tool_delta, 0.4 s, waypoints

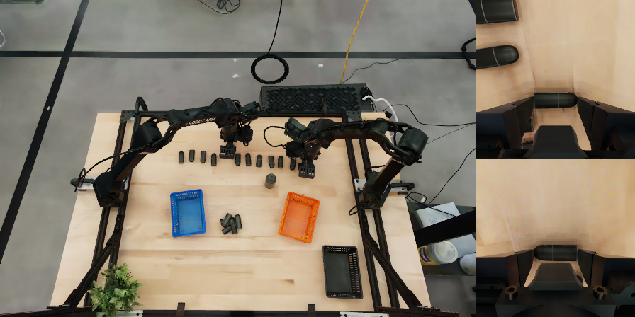R 255 1015 441, 0 100 0, -17 0 -99, 51. L -35 1016 517, -1 100 0, 13 0 99, 51. Camera 1031, 0 91 41, 100 0 0

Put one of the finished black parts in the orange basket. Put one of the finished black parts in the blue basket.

R500540450500500503459 L519447440501500494459
